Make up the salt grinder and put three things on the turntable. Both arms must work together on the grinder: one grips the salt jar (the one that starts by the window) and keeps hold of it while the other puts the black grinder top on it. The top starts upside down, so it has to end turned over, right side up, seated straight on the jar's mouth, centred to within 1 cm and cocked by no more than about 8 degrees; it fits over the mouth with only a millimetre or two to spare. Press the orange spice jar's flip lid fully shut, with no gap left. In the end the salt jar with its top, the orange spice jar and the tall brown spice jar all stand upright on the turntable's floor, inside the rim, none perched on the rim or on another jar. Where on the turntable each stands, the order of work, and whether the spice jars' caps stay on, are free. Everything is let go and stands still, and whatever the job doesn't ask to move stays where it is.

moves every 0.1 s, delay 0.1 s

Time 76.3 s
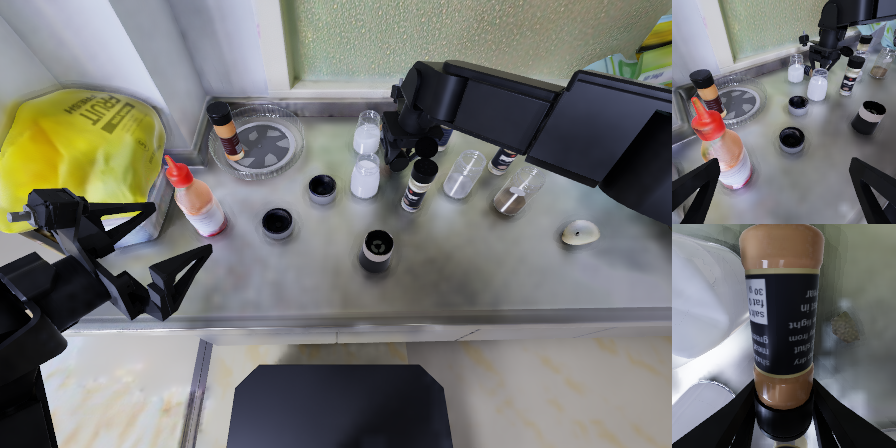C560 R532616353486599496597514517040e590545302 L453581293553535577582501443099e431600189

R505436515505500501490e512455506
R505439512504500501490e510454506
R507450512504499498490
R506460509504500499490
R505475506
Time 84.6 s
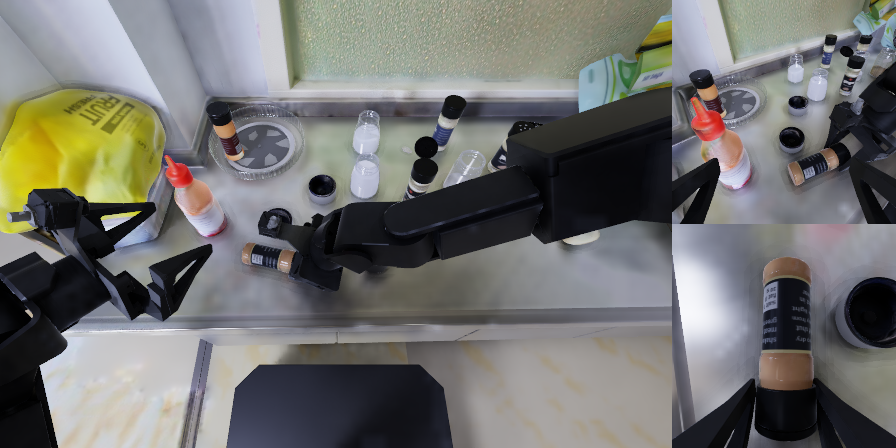C560 R484620296447584512521499598040e579548305 L453581293553535577582501443099e431600189

R499500500500500500487
R499499498499500500487
R499500499500500500487
R499491500
R499482500
R498465502503497502490
R498452508508494504490
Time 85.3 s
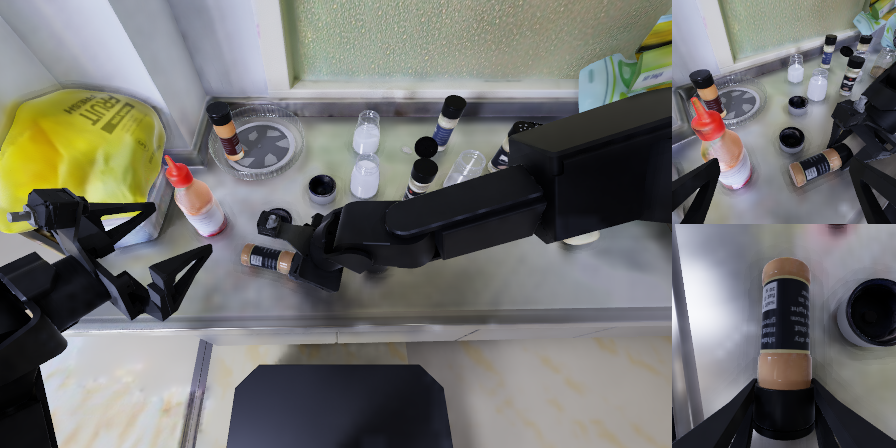C560 R484616295447584510519500598040e579545305 L453581293553535577582501443099e431600189

R499446515513490504490
R499448515516488503490
R499458518521483501490
R499466521525479500490
R502476527527478496490
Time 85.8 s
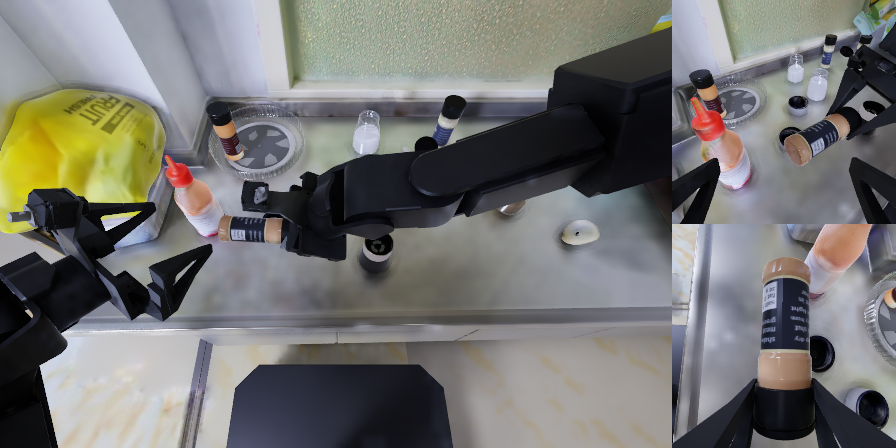C560 R482594302438576520493470595040e581529308 L453581293553535577582501443099e431600189

R504483528529477494490
R502484535531477493490e495465502
R500484537530478492490e495470501
R496484540530480492490
R495481543532480492490
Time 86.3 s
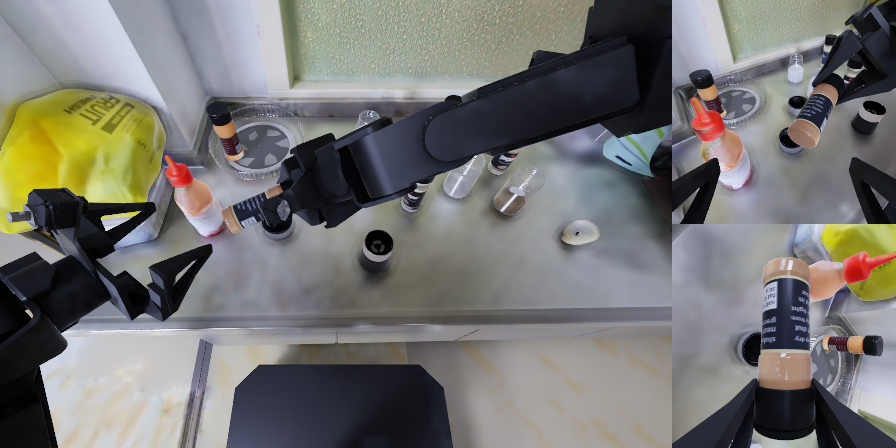C560 R482587315434569530454431556040e579513309 L453581293553535577582501443099e431600189

R493483544533480489490
R495487544533482487490e484480501
R493487546533482487490e485487501
R491484547530483490490
R487487548530483487490
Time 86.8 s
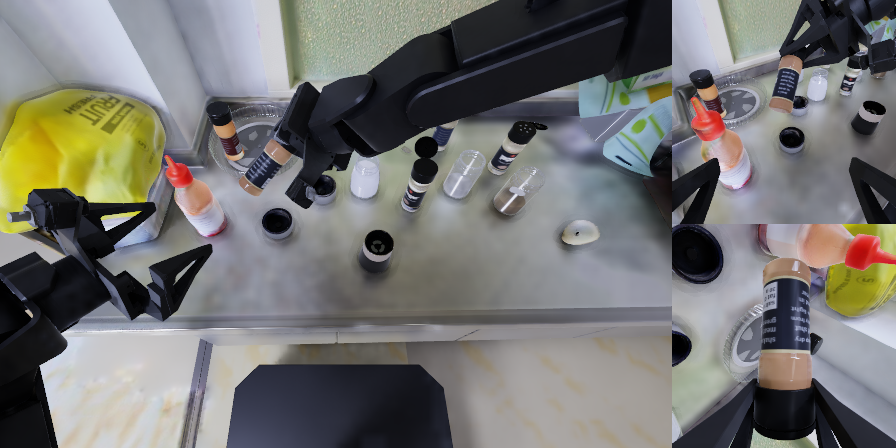C560 R479581334432560542431428491040e572504310 L453581293553535577582501443099e431600189

R489490551531483484490e473487502
R487495554529484482490e471497503
R486499557526487483490
R480503556527486482490
R483507555527486479490
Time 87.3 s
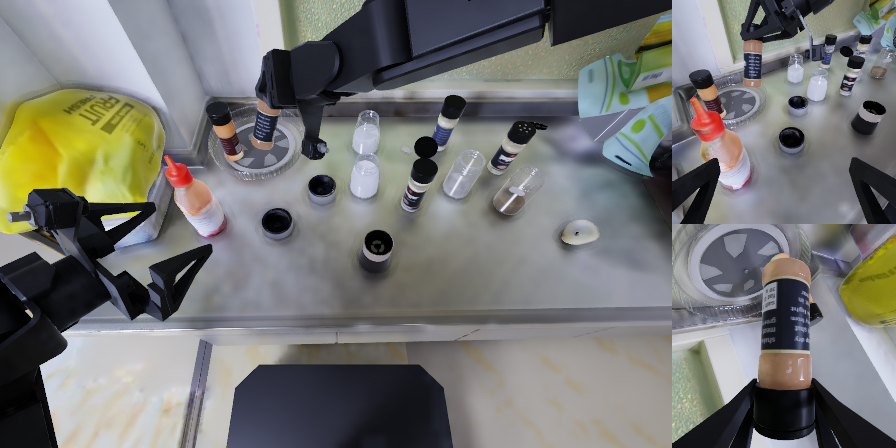C560 R471580357434557549428468439040e558502311 L453581293553535577582501443099e431600189

R486506555523489483490e463516502
R488505555520492486490e472525502
R489516544509499496490
R487525533504501498490
R492526519
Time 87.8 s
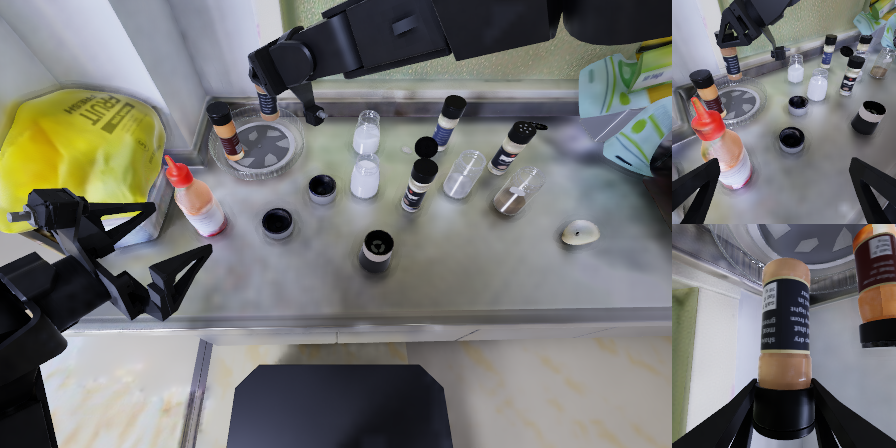C560 R464586376436555554434498424040e544511311 L453581293553535577582501443099e431600189

R499525513502502498490e495533500
R502518507e505527501
R498512503499502504490
R504503506
R505496509
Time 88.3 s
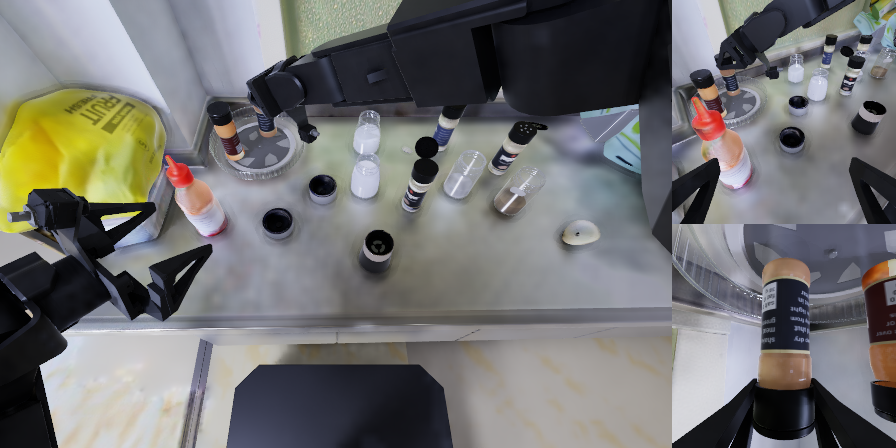C560 R463596377437556554435500424040e540523311 L453581293553535577582501443099e431600189

R504495507
R503496506
R503496506
R503496506
R502496504
R501497502
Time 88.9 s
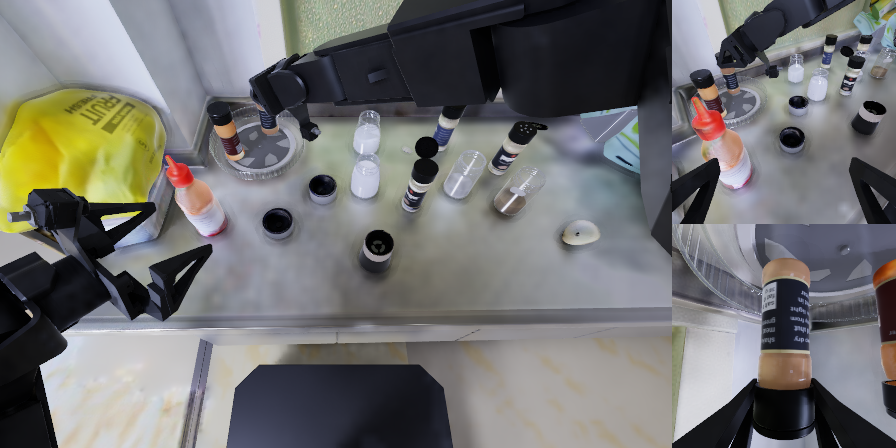C560 R463596379438556555434500425040e540523311 L453581293553535577582501443099e431600189

R501498502
hold
R501498501
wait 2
R500502499
R500504500
R500506500
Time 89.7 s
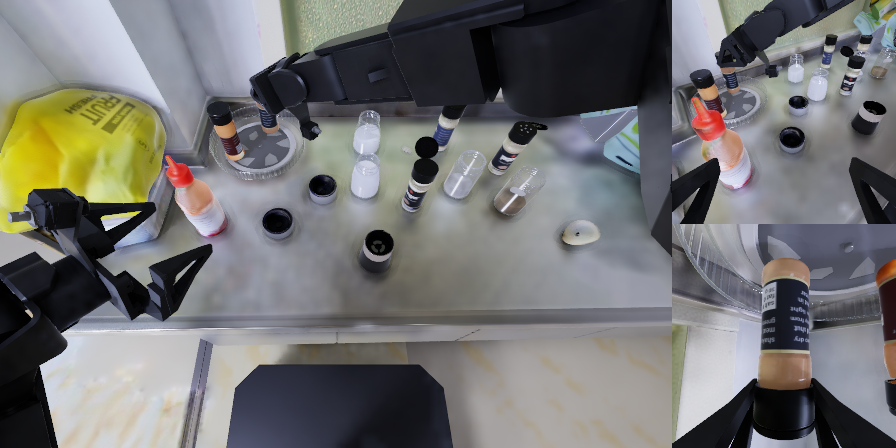C560 R463596379437555555434500425040e541524311 L453581293553535577582501443099e431600189

R501508500e508516500
R499508498e508516500
R499506497496502503490
R502502501498501501525
R502499502499501501525
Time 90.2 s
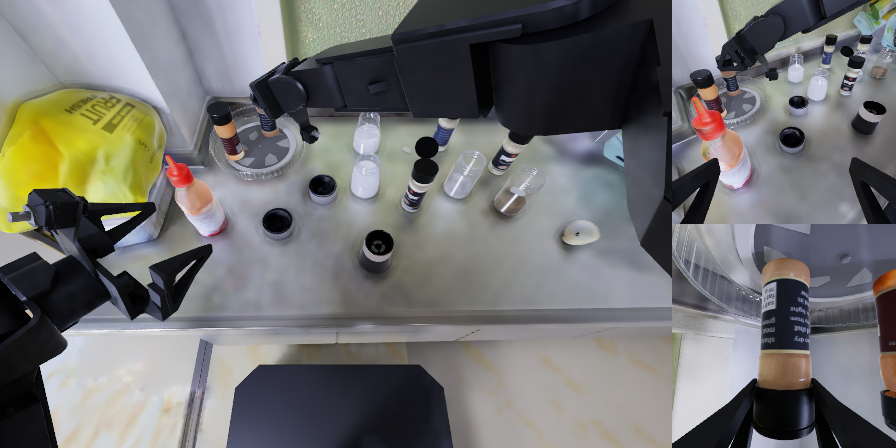C560 R463598379437555555435501424044e542527311 L453581293553535577582501443099e431600189

R502499502499502500520
hold
hold
R499499499
hold
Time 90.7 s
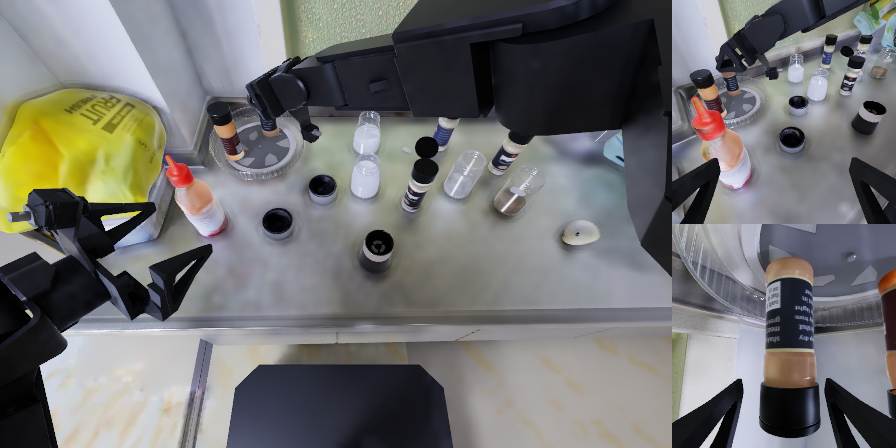C560 R464598379438556555434501425063e544527311 L453581293553535577582501443099e431600189

R504492495
R509483490
R515471482500499501500
R516460479500499502500e544474503
R513464473494503509500e546484501
R509473469488508516500
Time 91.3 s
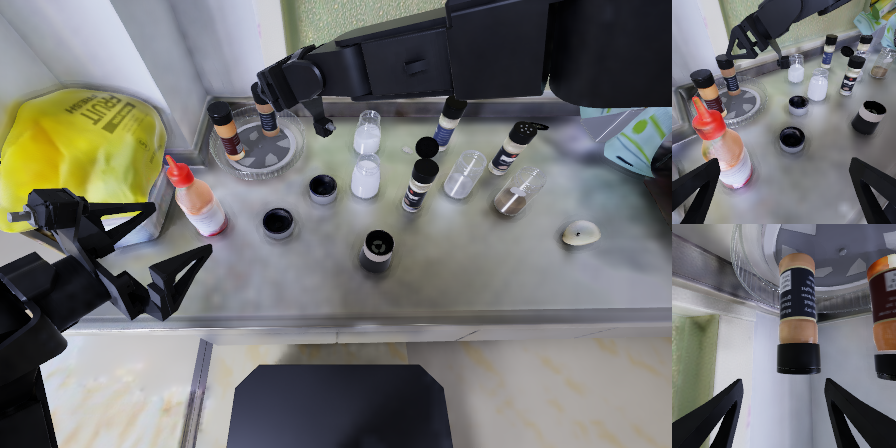C560 R472589375440556557430497429063e556521312 L453581293553535577582501443099e431600189

R506482465482513522506
R506483464478518527506
R508491461476519528507
R508494459476518528500
R509491461476517530500
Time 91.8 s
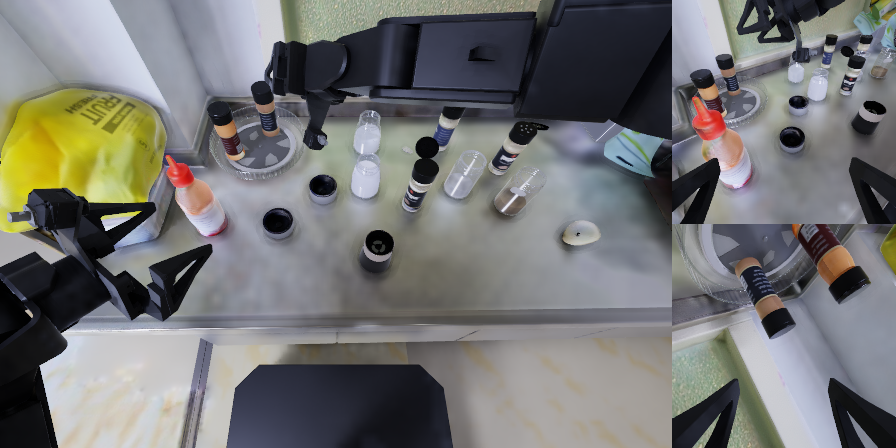C560 R480580361438549561425441470070e578532308 L453581293553535577582501443099e431600189

R511490463477517530500
R516495464476518529500
R516497463476518529500
R518498463477517530500
R519500463477517530500e525547461
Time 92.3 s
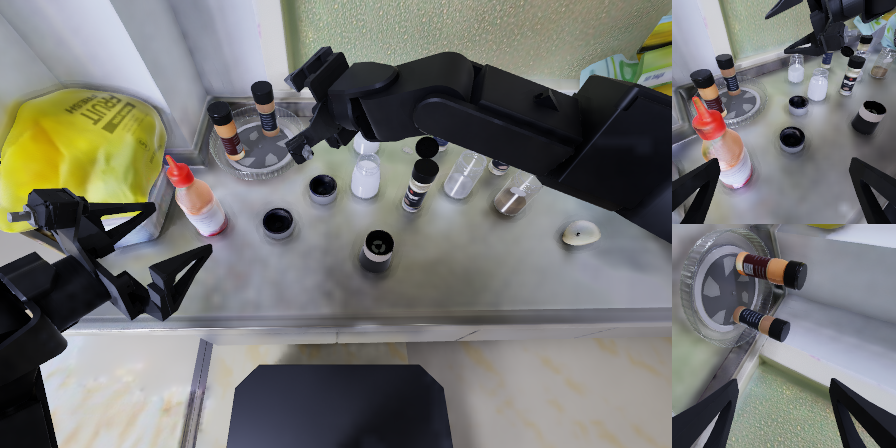C560 R488577345435542563466410525071e593556294 L453581293553535577582501443099e431601190

R522503463476517530500e524544457 L508501508500501500500e509507512
R522503462477516529500 L516502516e514511522
R522505460476516530500 L530501532501502498495
R522507459476515530500 L543502541501504497495
R524509458476514531500 L550503549501504497493
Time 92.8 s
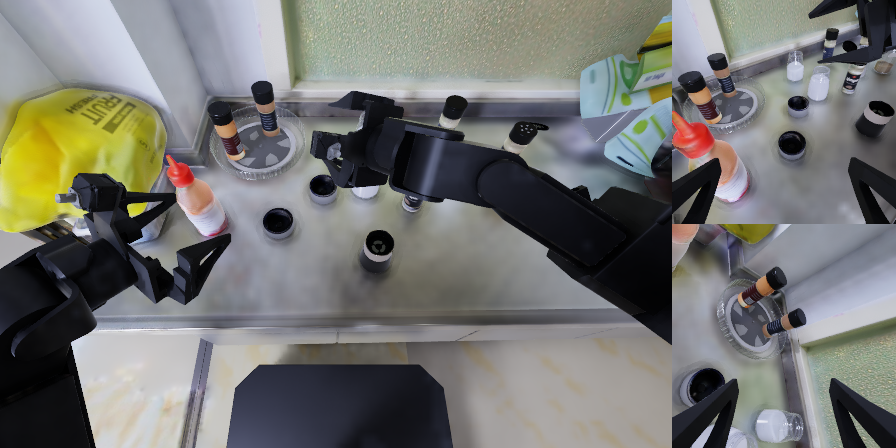C560 R500579329434535567528429565071e603577270 L462583302554537576581503441094e437605201

R525510457476514531500 L552504550501504497500
R526513456477513530500 L555504550500505496493
R525511456479512529500 L554505550499505496495
R528515455483510523506 L554505551500505497493e518499552
R529519454488508518506 L555506551500505497500e511496551
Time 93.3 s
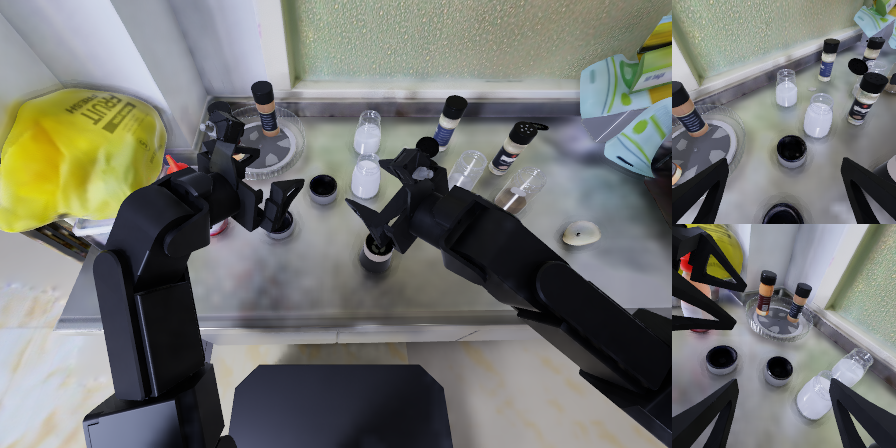C560 R513586310434527570569483571073e611588238 L485586327558534574578502438084e451609226

R532525452493505512508 L554509548499507499493
R534528451497504507505e535469446 L552510550498507499500
R532531456497503504506e531467457 L549510551498512499500e496483562
R525531458497500503505 L543513552497517499500e481476570
R507530480497500502500 L526518549497519503500
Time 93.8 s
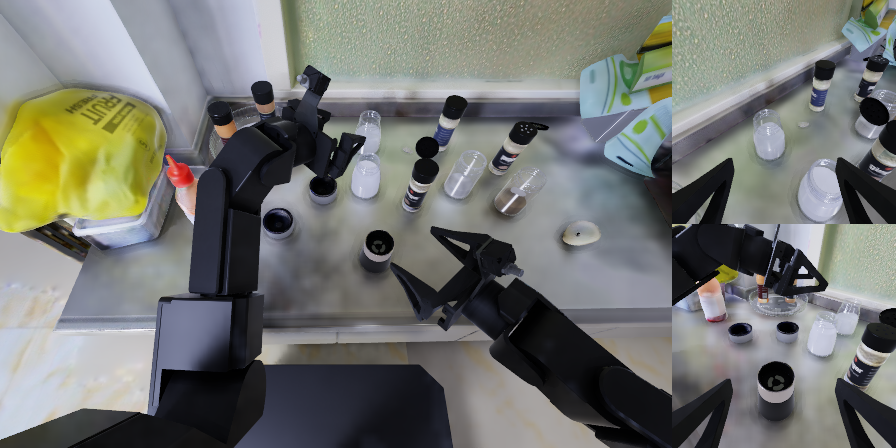C560 R528596289435517574575499566082e622581215 L511589350572532562565501424078e453604252

R496532503496501499500 L510524548496519504500
R487520517 L507522536496515503500
R481511518 L503519528496510503500
R486506508 L501513512497506502500e490482522
R492503503 L497510506497501503500e492490510
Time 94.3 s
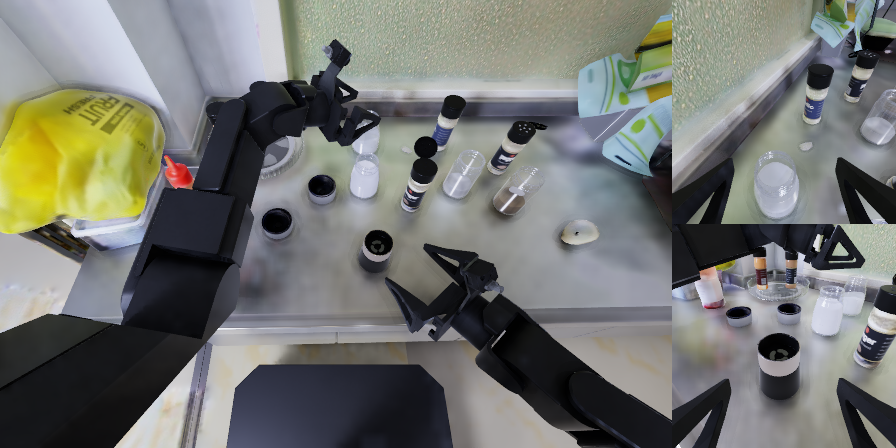C560 R527606293437521575577500564082e620583213 L516595365583535543545500411078e445591276

R494501499 L496503502
R494501499 L497500502
R494501499 L498499502
R495500500 L498499502
R497498501 L498499502
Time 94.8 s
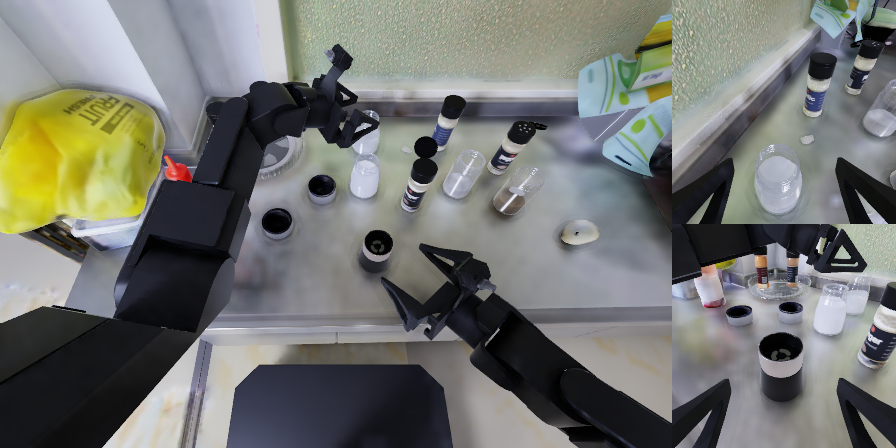C560 R526606293437521574576501565082e619584214 L516597365583536542545500411078e444590278

R498499500 L498498502
L499498502
L499498501
hold
hold
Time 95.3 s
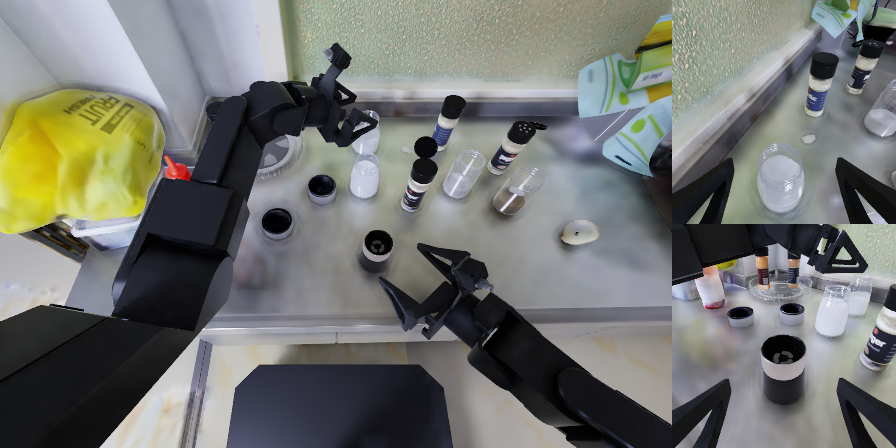C560 R525606293436520574576501565082e618585214 L515596365583536542545500411078e444589278

hold
R497503504 L502507502
R493507508 L505516504500499500500
R490509512 L506526505499498501500
R489510513 L509528504499498500500
R489510513 L510525502499498501500
R490510513 L511521501
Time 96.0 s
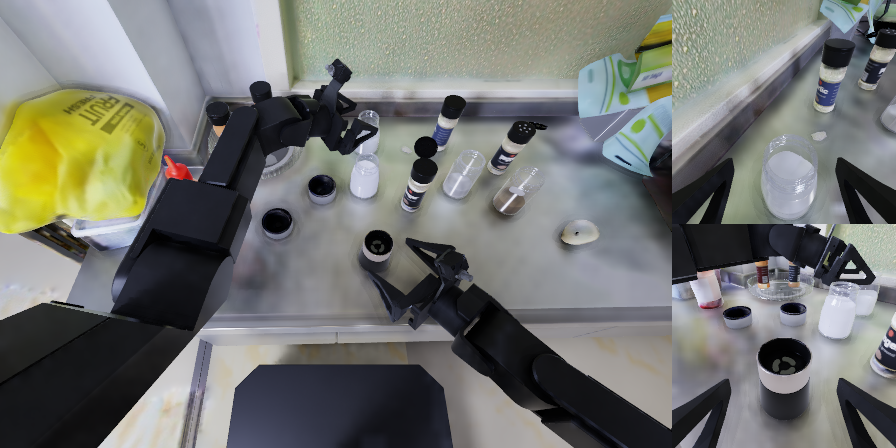C560 R520610298436520574576501565082e614589218 L516606369581536546549501413078e444589279

R491508512 L510514500
R492506511 L509511500
R492504510 L509507500
R492503509 L511506500
R496502505 L510504499
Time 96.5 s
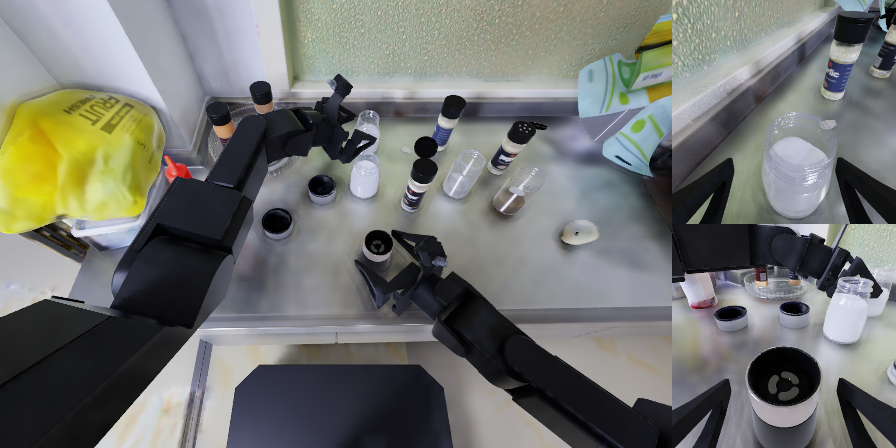C560 R516613302436520574576501565082e609592221 L516611370581536547550501413078e444588280

R498501502 L510501498
R500500500500500499460 L510498497500501499467
R500500500500500499460 L510498497500501499467
R500499500500500500471 L510498497500501499480
R500498500500500501490 L509498497500501499491
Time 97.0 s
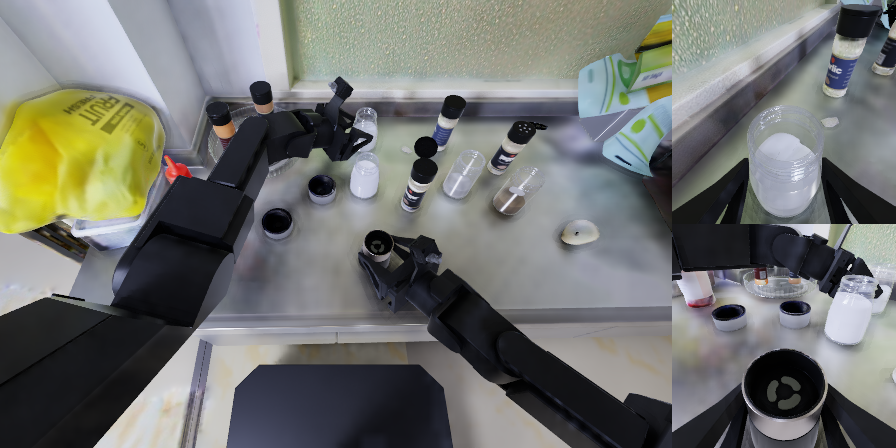C560 R516614303436521574576500565051e608593222 L517612370581537546550501413054e444588280

R500498500500500501490 L507498498500501499491
R500499500500500500490 L503499499500500500491
hold
hold
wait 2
L501499499500500500514
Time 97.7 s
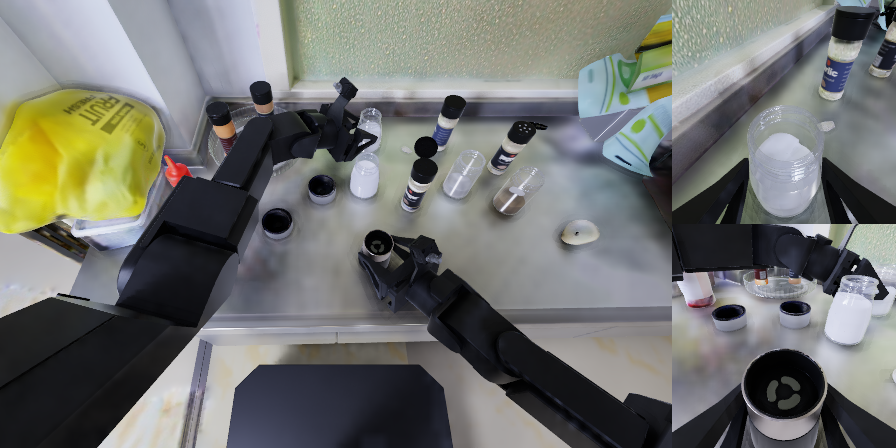C560 R516614303436521574576500565051e608593222 L519612369581536546549500413054e445588280

L500498500500500500510
L500498500500500500508
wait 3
L500500501
L502500502
L503501502
L505500503
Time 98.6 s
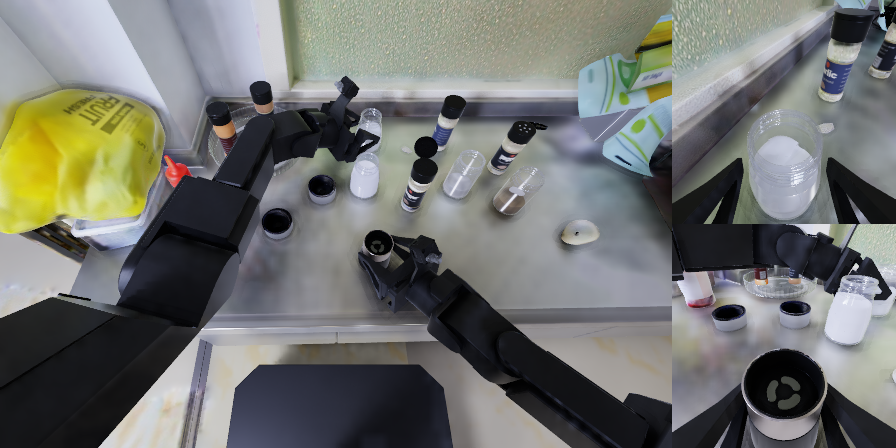C560 R516614303436521574576500565051e608593222 L519612369581536546549500413063e446588280

L504500503
L502498503
L500498503500500500479
L500498502500500500479
L500499502500500501489
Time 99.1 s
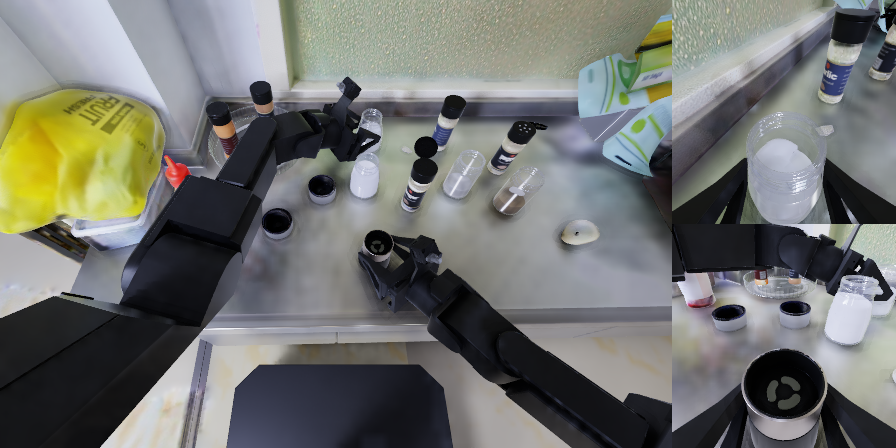C560 R516614303436521574576500565051e608593223 L520612370581536546550500413054e446587281

L500498502500500500489
L500498502500500500489
R500490500 L500489502
R500480500 L501480501
R502461498501498501490 L500464499501498499490
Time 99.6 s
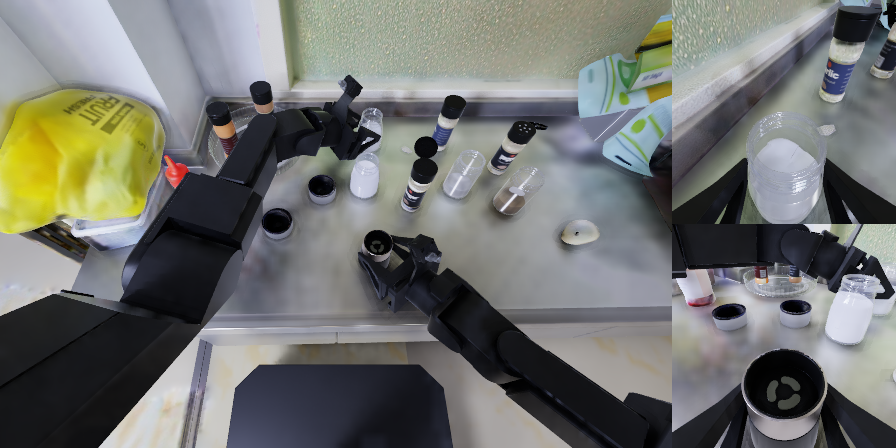C560 R515613303436522574576500565051e609593223 L520612370580539546549500413055e447587281

R504446498502497501490 L499447498503495497490
R509436499504496501490 L499440489505492496490
R510433500504495501490 L497447480504489496490e505522471
R510439499504496500490 L491463470503487496490e501526463
R509445498504496500490 L485474466504488500490
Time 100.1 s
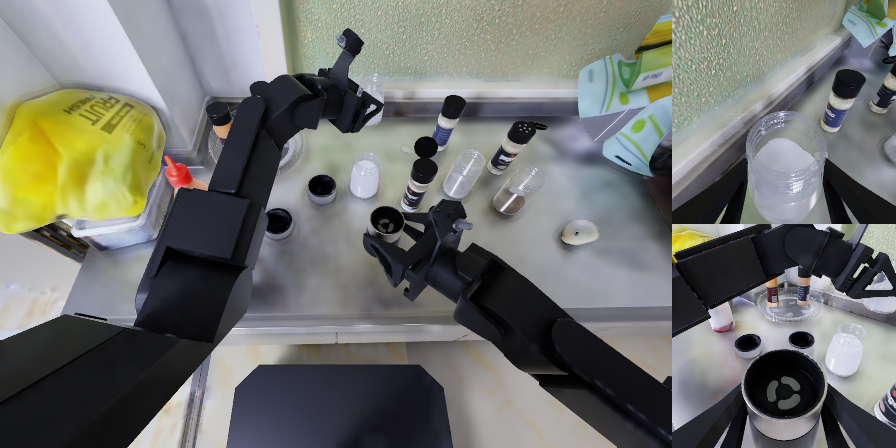C560 R516588301431523569571502571051e614589227 L517590367571539559564500423055e450594273

R507459497503497501490 L485483469503490499490
R507467500504498500490 L489486475503492498490
R505482500 L495488486502496498490e497506486
R505490501 L498490493e494501495
R505496501 L499498495
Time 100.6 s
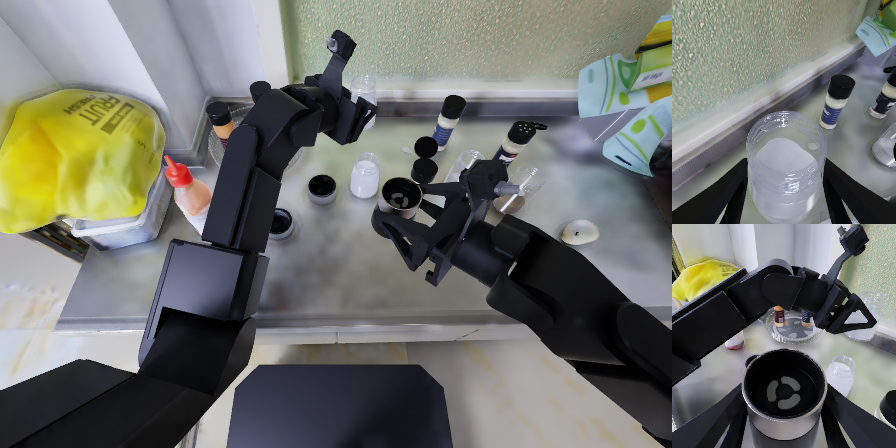C560 R517577301428520566568501574051e617585231 L514586358564537567572500431055e451600262

R506497501 L498499496
R505497501 L497498497
R505497501 L497498497
R503498500 L497498498
R502499499 L497500499
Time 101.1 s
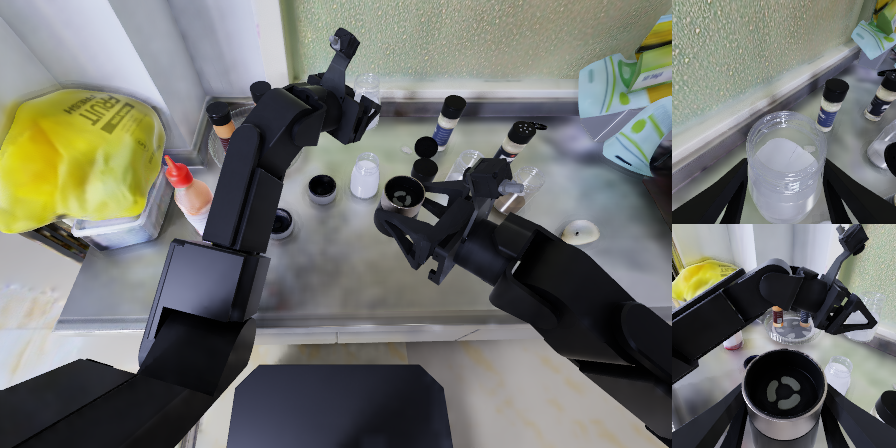C560 R518576301428520567568500573051e617585231 L514585358565536567572500430055e451600262

L497501499
hold
hold
hold
hold
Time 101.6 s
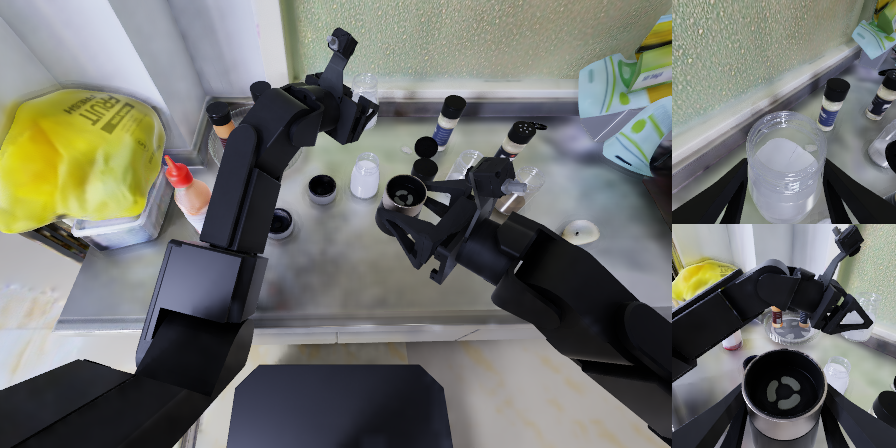C560 R518576301428520567568500573051e618584231 L513585357565536567572500431055e450601261

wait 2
R500497500504499497490 L498499490
R500494500508498494490 L497499480
R499489500514496490490 L494500465500498500490
R496484500519494487490 L492499457
R495479501525491484490 L493497452502501500490e483511462
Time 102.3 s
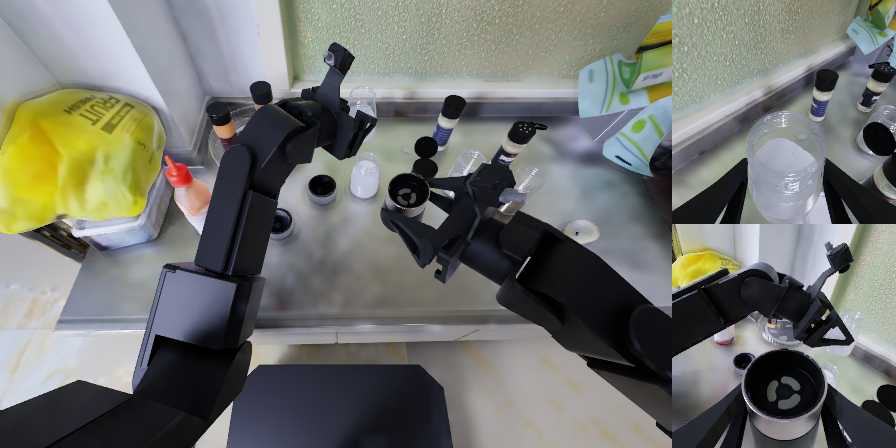C560 R519574301429519568565482574051e620582233 L512586348564537567573499431055e449603254

R494478499529490481490 L491496454502503500490e477507466
R495479500531491479490 L490497455502508501490
R493479499531490479490 L493498456501512500490
R492480499532491480490 L491501461501516501490
R492481500533492481490 L490503464501518502490
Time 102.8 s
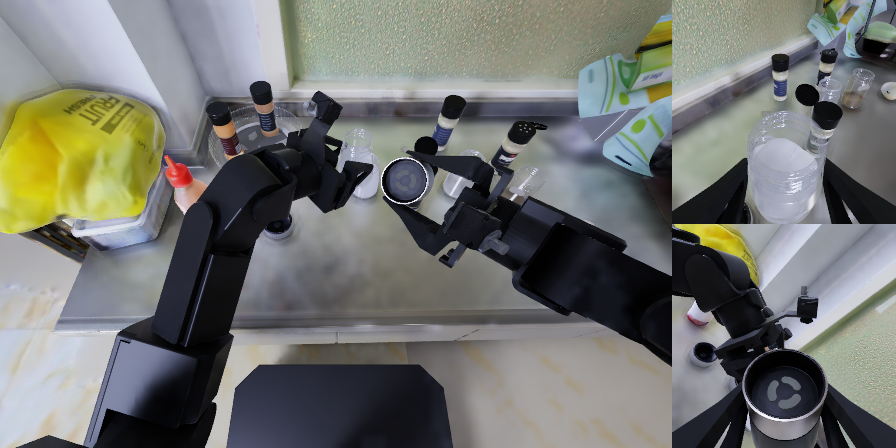C560 R517563302424508564533420550051e624574243 L509586322576534555559498419055e436606239

R490486499532493481490 L489506466501519503490
R490488499533493481490 L491507465501521502490
R489489499532493483490 L492507467500519502490
R489491499532494483490e501485522 L492508471499517502490
R488494500532495483490e500485524 L495507479500513502490
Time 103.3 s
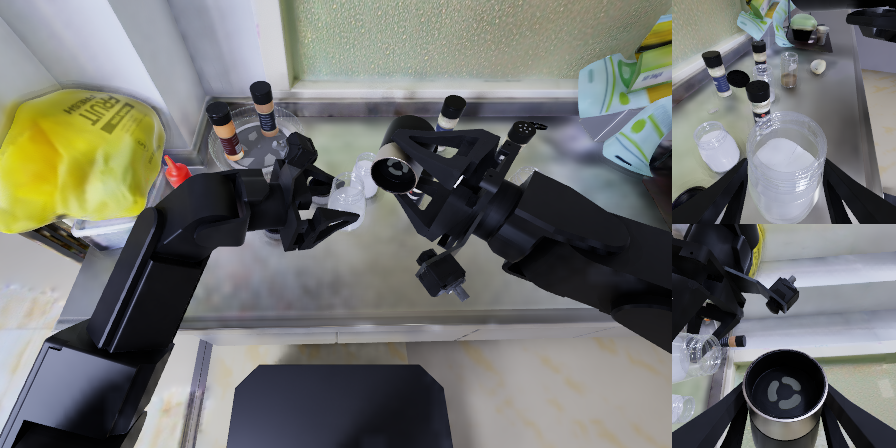C560 R513557302419497558499400493051e625569251 L505587303590535525526501403055e419601237

R488498501532496482490 L496507487500510501490
R488501502530498483490 L497504496499505500490
R487503503530499484490 L497504503
R486504503530499486490 L498501506
R485507504530500487490 L499500506
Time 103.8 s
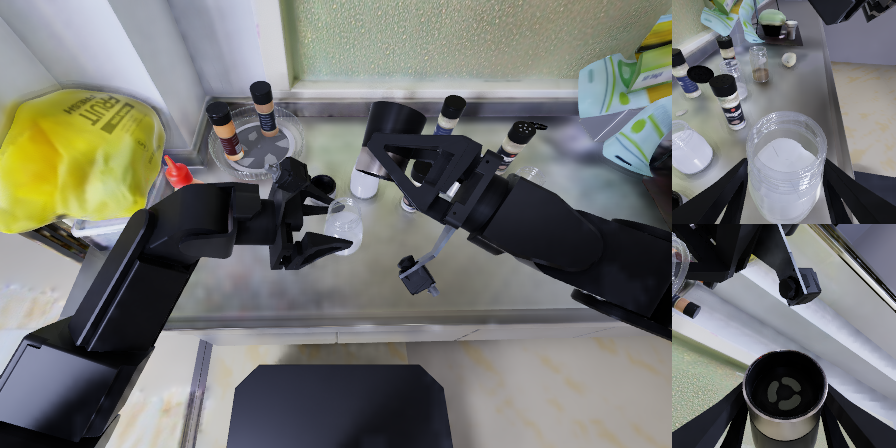C560 R509554301415488552472427437051e624565259 L505589298592535516517500401055e414598237

R483509504529500488490 L499500506
R482508504528500489490 L499500505
R484508505524501491490 L500499505
R486508504520501493490 L500498504
R489512503513500495490 L500498503
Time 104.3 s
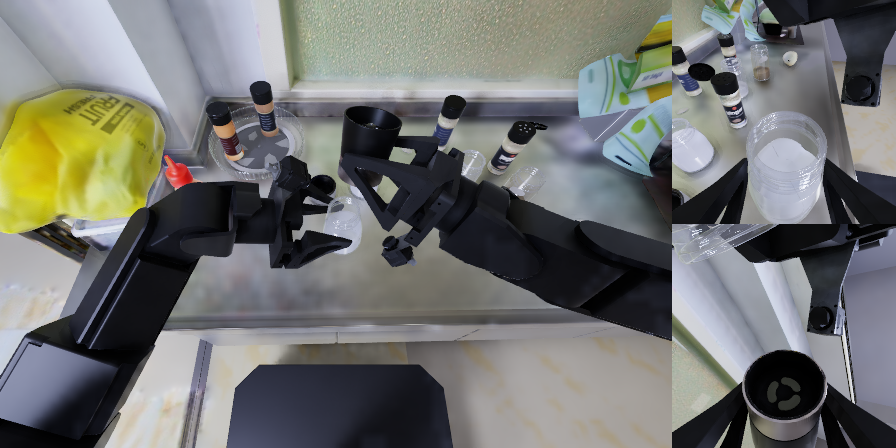C560 R504556302414480546460473413051e621565265 L504590299592536516517500401055e414598238

R491515502507499497490e493495514
R493517503503500498490e494494513
R494518502
R496518502
R496520502
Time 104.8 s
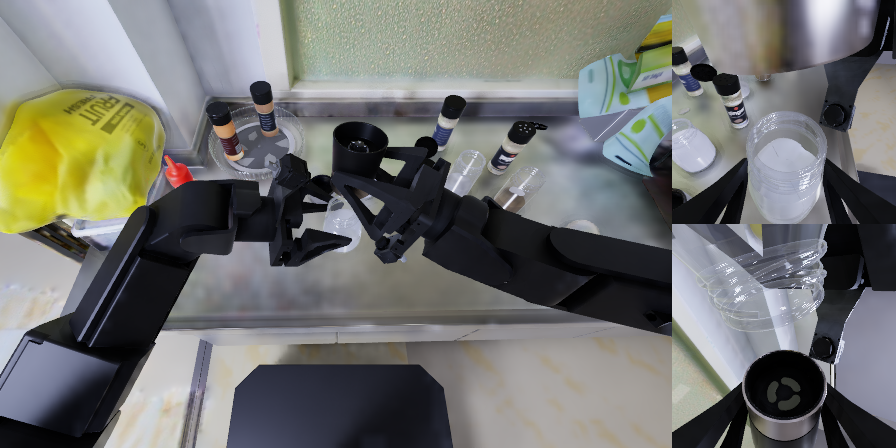C560 R502562303413478545459480411051e620564268 L504589299592536516517500401055e414598238

R496515501e495498507
R495511499e495498507
R494505498
R496499502
R496499502
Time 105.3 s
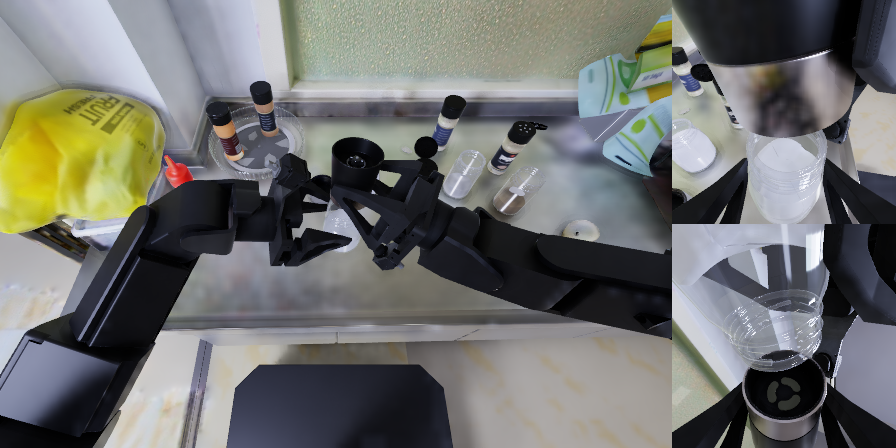C560 R502566302413479545459479411051e619564268 L504589299592536516517500401055e414598238

R496500502
R496500501
R497501500
hold
hold
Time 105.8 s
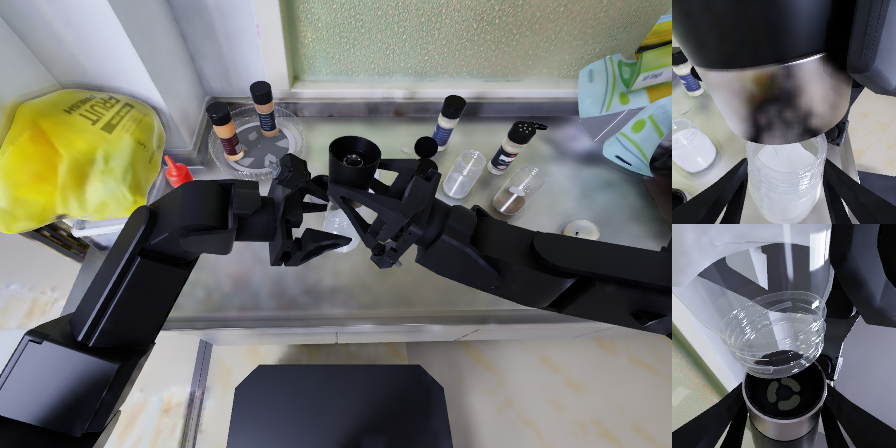C560 R501566302413479544460479411051e619564269 L504589299592536516517500401055e414598238

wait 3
R500506502
R501512504
R501515504
R501514502e498495506
R499510498e498494508
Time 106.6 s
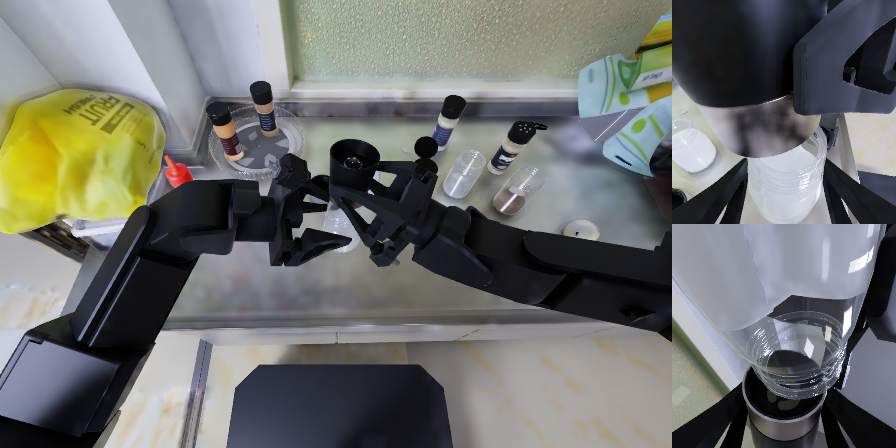C560 R502570304413478545459479411051e618564270 L504589299592536516517500401055e414598238

R498508497
R499503498
R498503495
R498502493e497496507
R497502491e497494508
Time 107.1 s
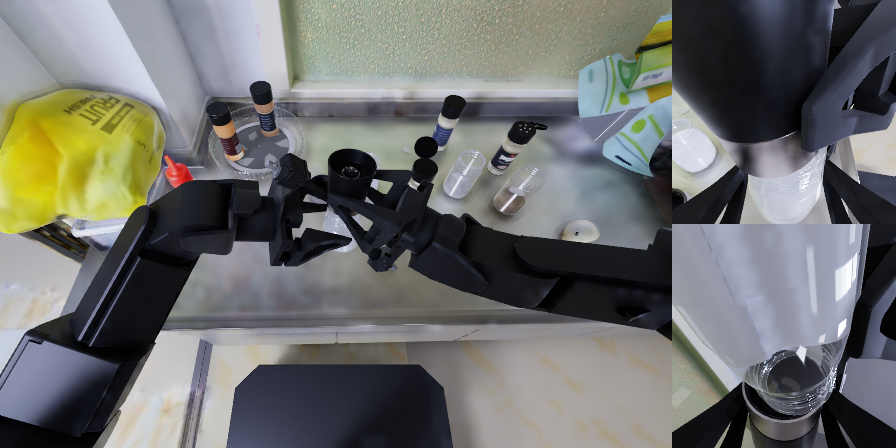C560 R501573303414479546458479412051e617563272 L504590300592536516517500401055e414598238

R496501492
R498501494 L501498499
R499503496 L500498499
R500505497e497494507 L500498499
R499504498504500498490e496491511
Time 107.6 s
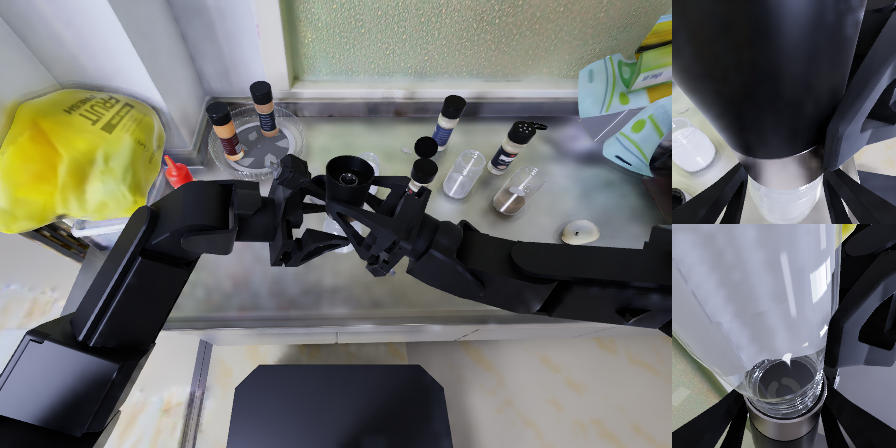C560 R501574302414478545459479411051e616561274 L504590299592536516517500401055e414598238

R498504497509499495490 L501498499
R499502497510499495490
R500502498509500496490
R500501499508500496490e495485515
R500501499507500496490e493482519
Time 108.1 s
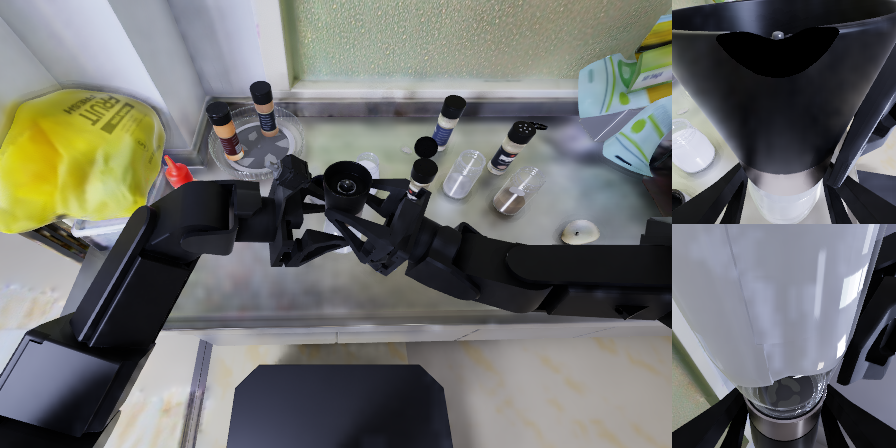C560 R500574301412477542458496409051e615558278 L504590299592536516517500401055e414598238

R499501499504499496490
R500501498
hold
hold
R500500499500500500521
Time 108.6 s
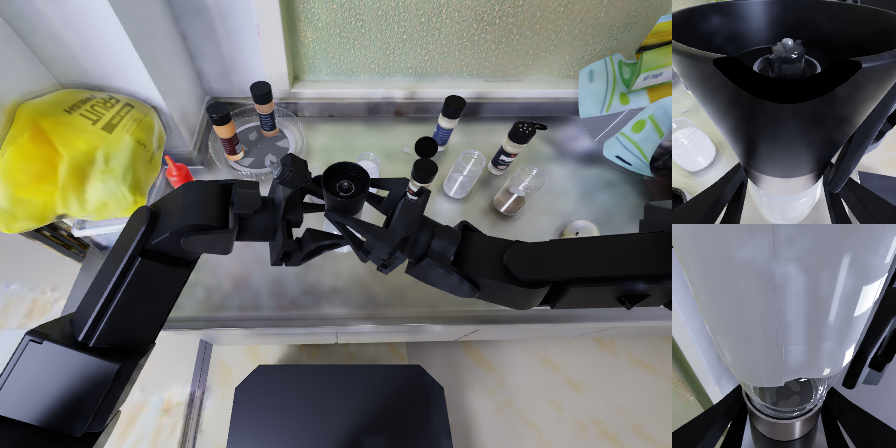C560 R500575301411478540459500409051e613555282 L504590300592536516517500402055e414598238

R500500499500500500521
R500500499500500500517
hold
hold
hold
